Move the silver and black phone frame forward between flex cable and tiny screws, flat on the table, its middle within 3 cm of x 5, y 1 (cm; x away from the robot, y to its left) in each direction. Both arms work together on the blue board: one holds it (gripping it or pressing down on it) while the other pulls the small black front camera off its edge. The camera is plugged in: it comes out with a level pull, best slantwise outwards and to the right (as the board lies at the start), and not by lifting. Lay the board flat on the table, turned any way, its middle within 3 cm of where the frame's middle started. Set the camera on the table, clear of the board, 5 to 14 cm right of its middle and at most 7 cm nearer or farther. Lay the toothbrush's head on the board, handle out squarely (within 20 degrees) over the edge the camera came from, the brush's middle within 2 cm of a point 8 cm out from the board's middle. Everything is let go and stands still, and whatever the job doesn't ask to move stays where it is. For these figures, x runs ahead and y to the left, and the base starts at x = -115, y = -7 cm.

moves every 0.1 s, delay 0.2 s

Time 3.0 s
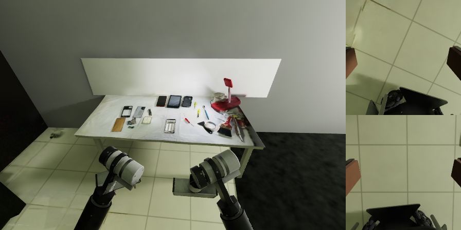C537 R518666335503594534600500492074e562651266 L448669341493598520594500535074e427654272 E500537

B520504500
B520504500
B520504500
B520504500
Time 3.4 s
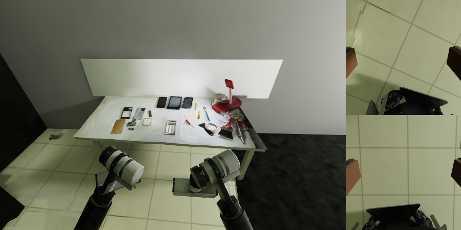C537 R518666335503594534600500492074e562651266 L448669341493598520594500535074e427654272 E500537

B520504500
B520504500
B520504500
B520504500
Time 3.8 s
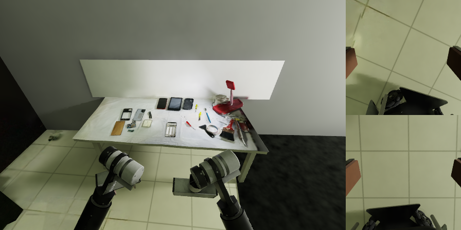C537 R518666335503594534600500492074e562651266 L448669341493598520594500535074e427654272 E500537

B520505500
B519505500
B519505500
B519504500
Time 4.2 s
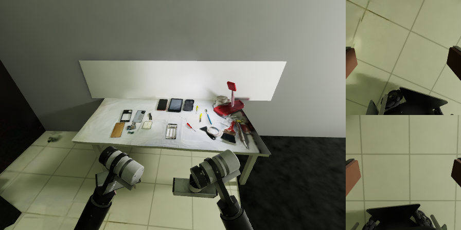C537 R518666335503594534600500492074e562651266 L448669341493598520594500535074e427654272 E500537

B520504500
B520504500
B520504500
B520504500
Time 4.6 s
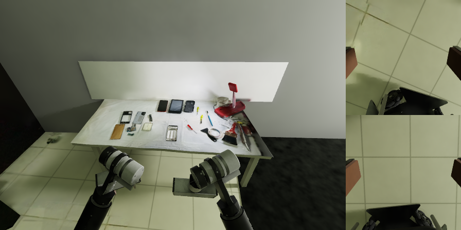C537 R518666335503594534600500492074e562651266 L448669341493598520594500535074e427654272 E500537

B520504500
B520504500
B520504500
B520504500
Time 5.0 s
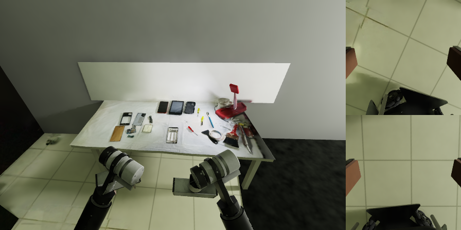C537 R518666335503594534600500492074e562651266 L448669341493598520594500535074e427654272 E500537

B520504500
B520504500
B520504500
B520505500
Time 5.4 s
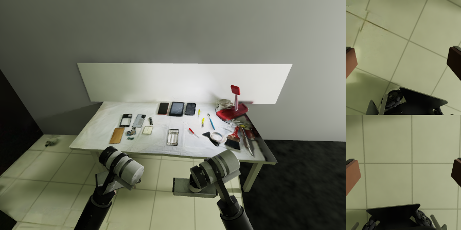C537 R518666335503594534600500492074e562651266 L448669341493598520594500535074e427654272 E500537

B520505500
B519505500
B519504500
B519504500
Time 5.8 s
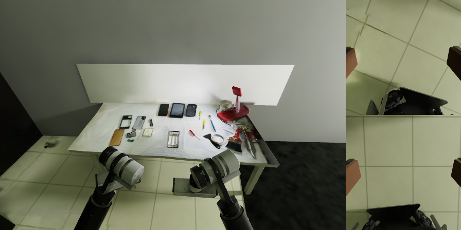C537 R518666335503594534600500492074e562651266 L448669341493598520594500535074e427654272 E500537

B520504500
B520504500
B520504500
B520504500
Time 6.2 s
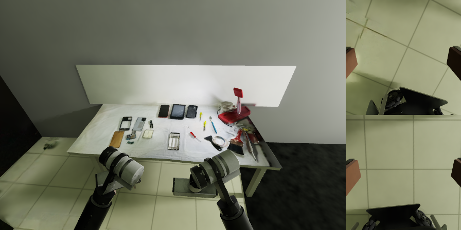C537 R518666335503594534600500492074e562651266 L448669340493598520594500535074e427654272 E500537

B520504500
B520504500
B520504500
B520504500
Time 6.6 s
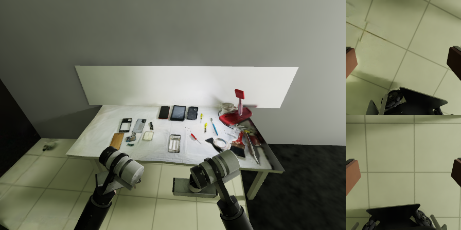C537 R518666335503594534600500492074e562651266 L448669340493598520594500535074e427654272 E500537

B520504500
B520504500
B520504500
B520505500
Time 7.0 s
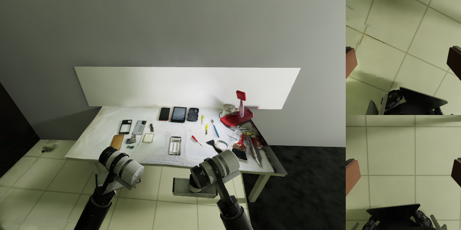C537 R518666335503594534600500492074e562651266 L448669340493598520594500535074e427654272 E500537

B520505500
B519505500
B519504500
B519504500
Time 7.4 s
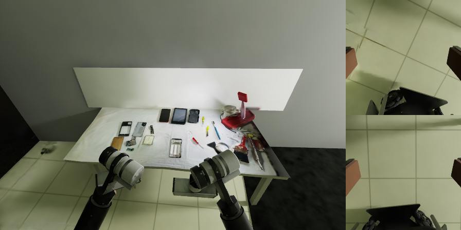C537 R518666335503594534600500492074e562651266 L448669340493598520594500535074e427654272 E500537

B520504500
B520504500
B520504500
B520504500
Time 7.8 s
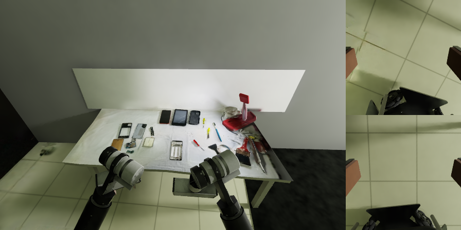C537 R518666335503594534600500492074e562651266 L448669340493598520594500535074e427654272 E500537

B520504500
B520504500
B520504500
B520504500
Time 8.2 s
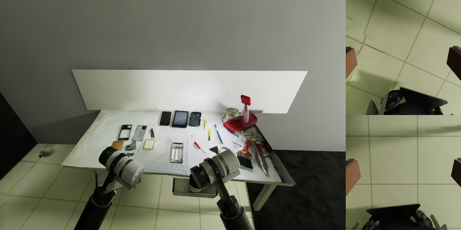C537 R518666335503594534600500492074e562651266 L448669340493598520594500535074e427654272 E500537

B520504500
B520504500
B520504500
B520505500
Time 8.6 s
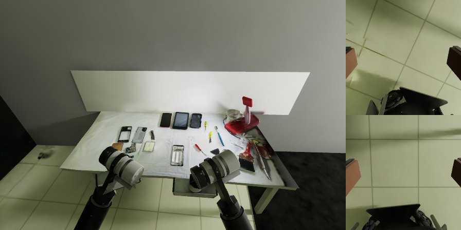C537 R518666335503594534600500492074e562651266 L448669340493598520594500535074e427654272 E500537

B520505500
B519505500
B519504500
B519504500
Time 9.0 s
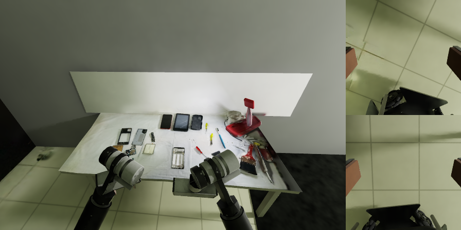C537 R518666335503594534600500492074e562651266 L448669340493598520594500535074e427654272 E500537

B520504500
B520504500
B520504500
B520504500
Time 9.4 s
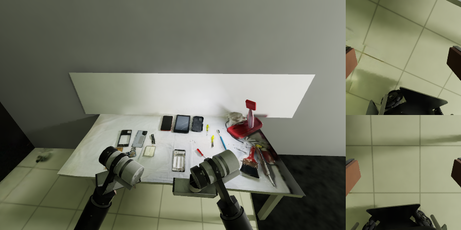C537 R518666335503594534600500492074e562651266 L448669340493598520594500535074e427654272 E500537

B520504500
B520504500
B520504500
B520504500
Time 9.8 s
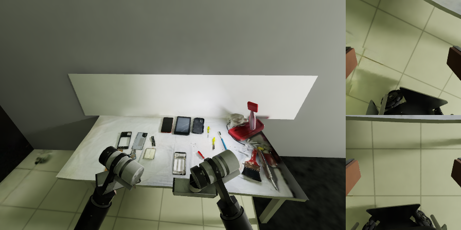C537 R518666335503594534600500492074e562651266 L448669340493598520594500535074e427654272 E500537

B520504500
B520504500
B520504500
B520505500
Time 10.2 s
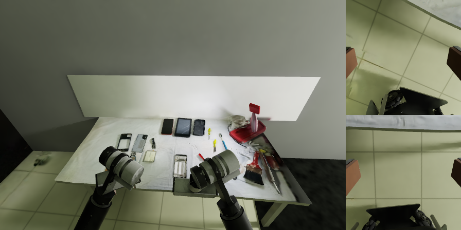C537 R518666335503594534600500492074e562651266 L448669340493598520594500535074e427654272 E500537

B519505500
B519505500
B519504500
B520504500
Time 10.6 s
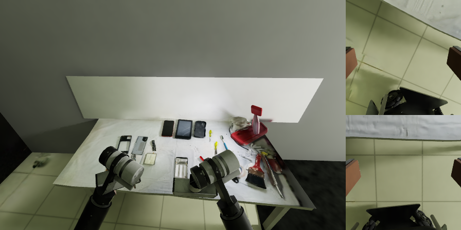C537 R518666335503594534600500492074e562651266 L448669340493598520594500535074e427654272 E500537

B520504500
B520504500
B520504500
B520504500
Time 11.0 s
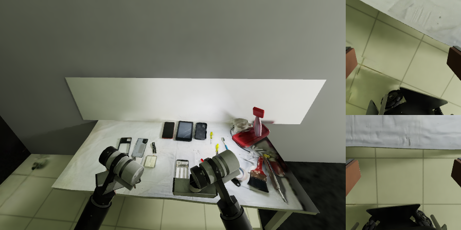C537 R518666335503594534600500492074e562651266 L448669340493598520594500535074e427654272 E500537

B520504500
B520504500
B520504500
B520504500
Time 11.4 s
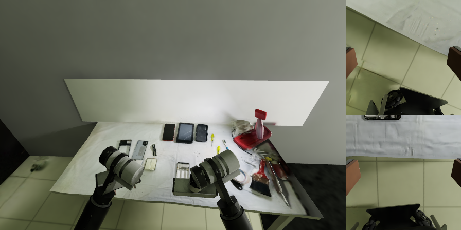C537 R518666335503594534600500492074e562651266 L448669340493598520594500535074e427654272 E500537

B520504500
B520504500
B520505500
B520505500
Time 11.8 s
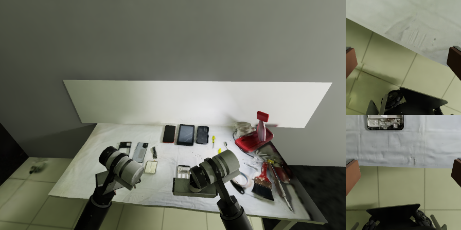C537 R518666335503594534600500492074e562651266 L448669340493598520594500535074e427654272 E500537

B520505500
B519504500
B519504500
B519504500
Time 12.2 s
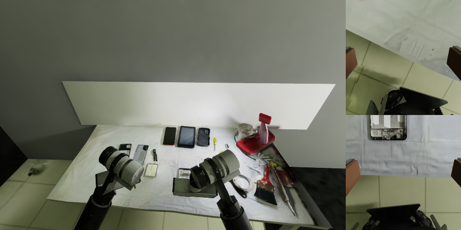C537 R518666335503594534600500492074e562651266 L448669340493598520594500535074e427654272 E500537

B520504500
B520504500
B520504500
B520504500
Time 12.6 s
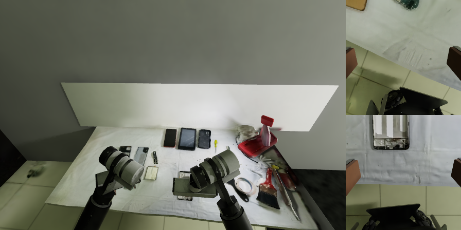C537 R518666335503594534600500492074e562651266 L448669340493598520594500535074e427654272 E500537

B520504500
B520504500
B520504500
B520504500
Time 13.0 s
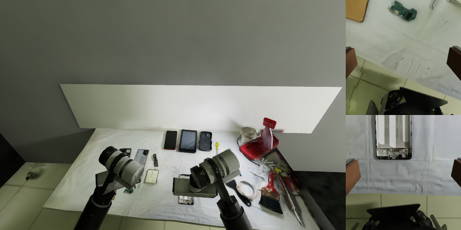C537 R518666335503594534600500492074e562651266 L448669340493598520594500535074e427654272 E500537

B520504500
B520505500
B520505500
B520505500
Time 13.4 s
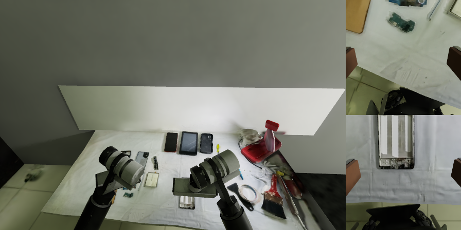C537 R518666335503594534600500492074e562651266 L448669340493598520594500535074e427654272 E500537

B520504500
B519504500
B519504500
B514503500
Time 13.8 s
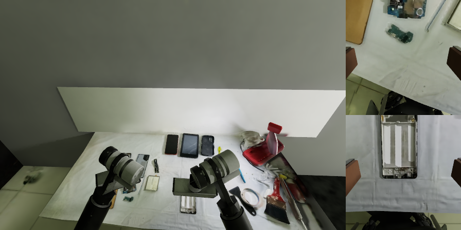C537 R518666335503594534600500492074e562651266 L448669340493598520594500535074e427654272 E500537

B510503500
B506502500
hold
hold
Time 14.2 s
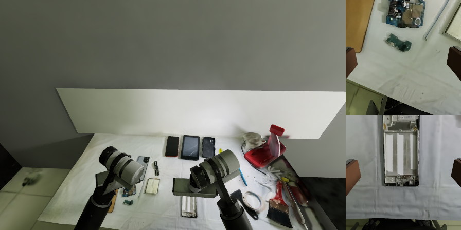C537 R518666335503594534600500492074e562651265 L448669340493598520594500535074e427654272 E500537

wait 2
R500505501 L500504502
R500509503 L499508504
R500520507e519506512 L498518507501502500500e474507505
R500529510e525508514 L498526510502503500500e464510506
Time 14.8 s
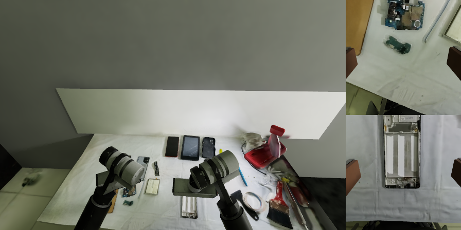C537 R518668336503594535600500492074e564652266 L448670341493598520594500535074e424655272 E500537

R503534513500499500500 L495532513502504502500
R502538513 L495536514502504501500
R501536512e517505506 L495533512502503501500e469507501
R501533511e518504511 L496530511502503501500e469504505
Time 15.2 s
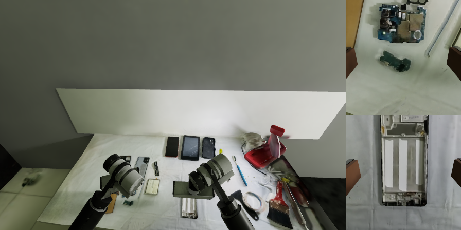C537 R517682341502594535600500493074e571654269 L447683347494597524596499529074e414658272 E500537

R502522509 L496520509
R502513504 L498512504
R500506502 L499505502
Re504499506 Le493499504
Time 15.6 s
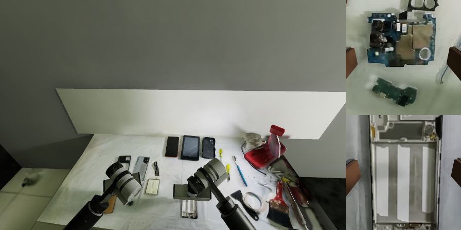C537 R518692345502594534600500493074e576656271 L446693351493596526596499527074e405660272 E500537

Re504499506 Le493499504
hold
hold
hold
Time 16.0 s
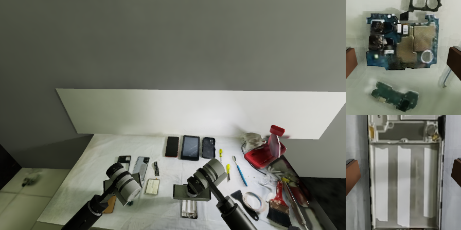C537 R517693345502594534600500493074e577656272 L445693351493596526596500527074e404660273 E500537

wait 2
R501502501499501500500 L500502500501501501500
R501504502 L500505500
R500504501 L500505500
R500504500e509499509 L500504500e489499505
R500504500e510499511 L500504500e487499506
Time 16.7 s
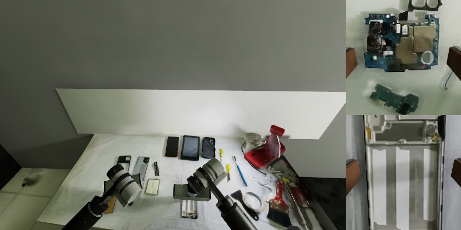C537 R518694345502594534600500492074e577656273 L446694351493596527597500526074e403660273 E500537

R501503502 L499504501
L499502500
hold
hold
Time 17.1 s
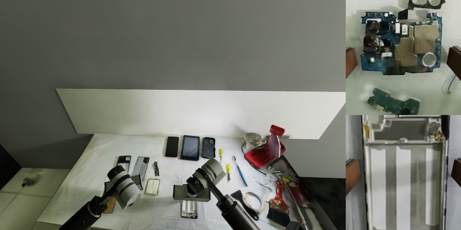C537 R518695345503594533600500492074e579656274 L445696351493596527597500526074e400659274 E500537

hold
R500500500500500500488 L500500500500500500485
R500500500500500500488 L500500500501500500485
R500500500500500500494 L500500500500500500493
R500500500500500500495 L500500500500500500495
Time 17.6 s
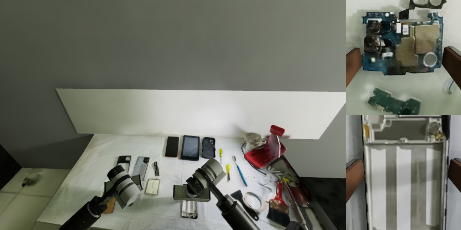C537 R518695345503594533600500492068e579656274 L445696351493596527597500526064e400659274 E500537

R500500500500500500495 L500500500500500500495
R500500500500500500505 L500500500500500500495
L500500500500500500505
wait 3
R500495500 L500495500
R500489500 L500491500
R496488507500499500500 L503486499501502500500
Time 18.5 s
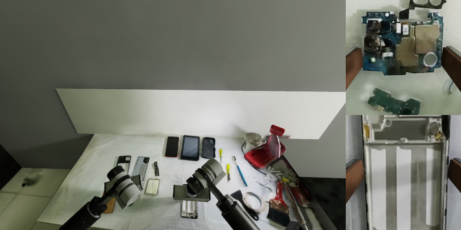C537 R518695345503594533600500492068e579655276 L445695351493596527597500526064e400659275 E500537

R492490513500498500500e500490520 L505483498500505500500
R487494523500496500500e498486528 L508489496500514500500e488497509
R483498533500495500500 L511495494501522500500e480498507
R480499536500494500500 L510498492500525500500
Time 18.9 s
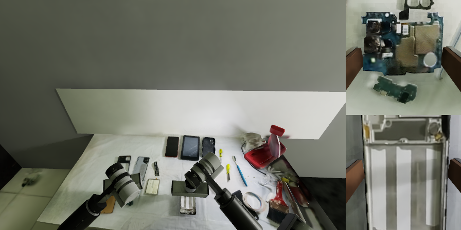C537 R514691351502594533600500495068e577651282 L448690349496596527599500515064e399659276 E500537

R479499537500494500500 L512499491500525500500
R479498537500494500500 L512499491500524500500
R479498537500494500500e488470531 L512499491500525500500e494501498
R480499535500495500500e488469530 L512499492500525500500e497502496
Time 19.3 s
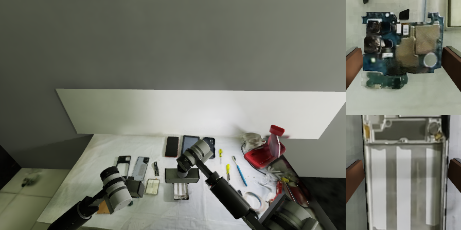C537 R505691367498594533600500504068e572642293 L453690345506596527597500477064e391658279 E500537

R482498534501495499500 L514500490500524500500
R486500525500496499500 L513500491500525500500
R490502517500497500500 L512500491500525500500
R495506509 L511499492500523500500e501500500
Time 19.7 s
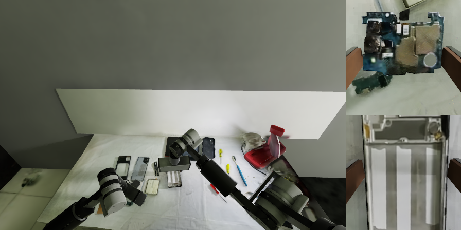C537 R497692380496594533599500511068e567631302 L459690341516596522581500441064e389658279 E500537

R499510502 L510499492500521500500e506502496
R500508500 L508500494500514499500
R500505499 L504499497500508500500
R499502499 L502499499500504500500
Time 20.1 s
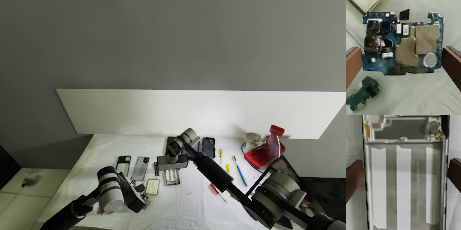C537 R496695383496594533599500513068e564628304 L463690338522596516560500420064e388657281 E500537

R499501500 Le506502495
Le506503495
hold
hold
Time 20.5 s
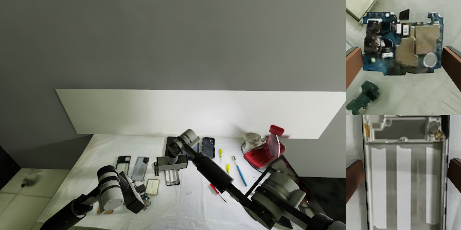C537 R496695383495594534599500513068e564628303 L464689338523596515557500418064e388657281 E500537

hold
hold
hold
hold
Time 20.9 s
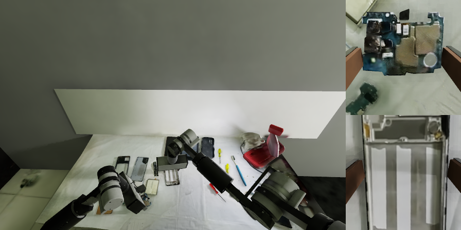C537 R495695383495594534599500513068e564628303 L464690338523596515557500418064e388657280 E500537

hold
hold
R501500499500500500514
R501500499500500500506 B500500505
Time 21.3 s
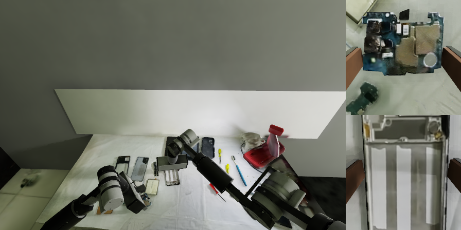C537 R496695383495594534599500513068e564628303 L464689338523596516557500418064e388657280 E500537

B500500505
hold
hold
hold
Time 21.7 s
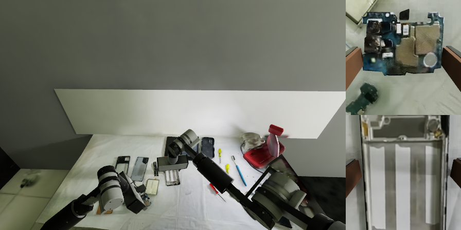C537 R496696382496594533599500513073e564628303 L464689338523596516557500418064e388657280 E500537

hold
hold
R500494500
R500488500
R501480498
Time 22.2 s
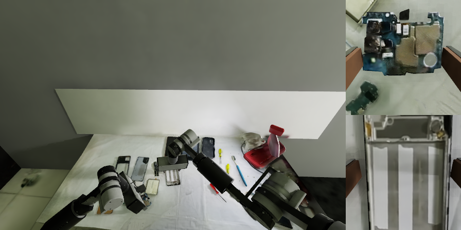C537 R496694382496594533599500513073e565628304 L464689338523596516557500418064e389657280 E500537

R503474496500498500500 Le510504491
R511483486502487502500 L504500500500502500500e515504492
R518493476504477504500 L510500500500504500500
R526501466505471505491 L519500502500508500500
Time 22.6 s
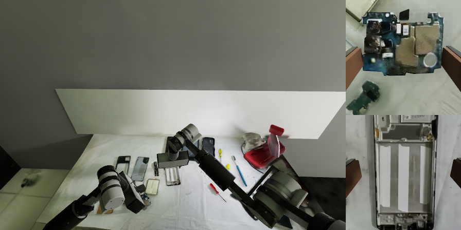C537 R498685379491594534597501523073e572633302 L464690338523596515556500417064e391657280 E500537

R531503459506467505491 L527500503500512500500
R535505456506466505490 L537499504501517500500
R535505456506465505493 L546499505501521500500e533486518
R534504458506467505492 L551499506500523500500e539482521
